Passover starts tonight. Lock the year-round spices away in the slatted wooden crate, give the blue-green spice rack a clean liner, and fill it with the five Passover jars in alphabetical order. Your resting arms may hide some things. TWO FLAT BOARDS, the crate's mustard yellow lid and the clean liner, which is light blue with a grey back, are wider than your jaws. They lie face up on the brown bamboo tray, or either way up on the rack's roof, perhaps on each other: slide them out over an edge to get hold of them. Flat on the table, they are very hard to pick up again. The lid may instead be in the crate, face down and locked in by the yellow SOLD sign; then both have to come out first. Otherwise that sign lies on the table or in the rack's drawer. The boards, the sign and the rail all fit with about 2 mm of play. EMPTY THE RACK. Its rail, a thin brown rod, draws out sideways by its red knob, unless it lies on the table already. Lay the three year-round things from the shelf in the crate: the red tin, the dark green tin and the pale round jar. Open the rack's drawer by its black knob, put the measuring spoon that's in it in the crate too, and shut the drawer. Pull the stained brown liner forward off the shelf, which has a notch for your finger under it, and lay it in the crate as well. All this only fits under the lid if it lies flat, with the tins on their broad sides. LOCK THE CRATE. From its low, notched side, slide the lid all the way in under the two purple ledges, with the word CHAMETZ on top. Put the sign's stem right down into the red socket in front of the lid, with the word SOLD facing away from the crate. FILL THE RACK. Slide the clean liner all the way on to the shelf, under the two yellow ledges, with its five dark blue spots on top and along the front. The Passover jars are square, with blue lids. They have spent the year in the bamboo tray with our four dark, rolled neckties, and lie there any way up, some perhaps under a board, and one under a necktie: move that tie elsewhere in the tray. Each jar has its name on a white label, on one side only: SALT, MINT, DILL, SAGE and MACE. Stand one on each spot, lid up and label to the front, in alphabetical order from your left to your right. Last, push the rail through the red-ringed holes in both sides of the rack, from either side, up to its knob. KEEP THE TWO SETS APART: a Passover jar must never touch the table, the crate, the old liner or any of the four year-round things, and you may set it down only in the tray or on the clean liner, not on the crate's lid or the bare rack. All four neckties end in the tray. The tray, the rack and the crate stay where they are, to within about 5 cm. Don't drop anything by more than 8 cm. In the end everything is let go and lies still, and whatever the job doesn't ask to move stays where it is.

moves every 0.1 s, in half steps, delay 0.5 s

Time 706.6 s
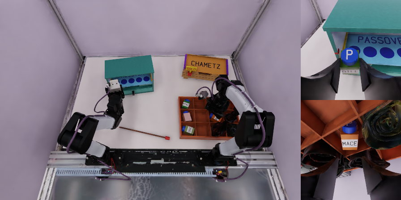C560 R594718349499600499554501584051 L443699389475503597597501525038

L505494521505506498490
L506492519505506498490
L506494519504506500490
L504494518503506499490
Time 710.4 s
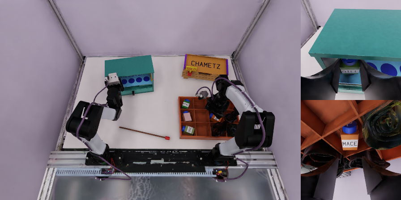C560 R594718349499600499554501584051 L442699400478498597597498522038

L501488503
L503486495
L504484488
L503484481
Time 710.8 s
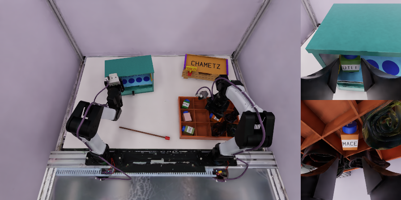C560 R594718349499600499554501584051 L442701400478501598598500522045

L506482476
L508474463
L509470457
L509472453
L507476456
L504482462
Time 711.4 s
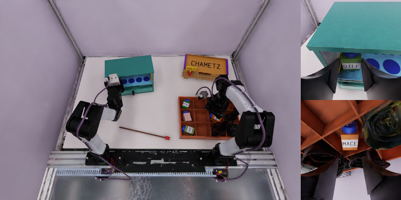C560 R594718349499600499554501584051 L442701398477502597597500523045

L503488468
L503490472
L502490474
L502490474
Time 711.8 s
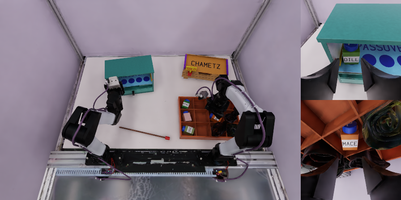C560 R594718349499600499554501584051 L443698393478500597597499522045

L502488474
L504490479
L503492486
L501496489
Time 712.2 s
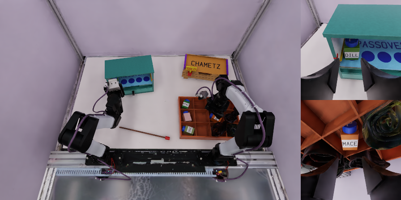C560 R594718349499600500554501584051 L444697389477500597597499523045

L500496491
L502494492
L501492494
L503492495
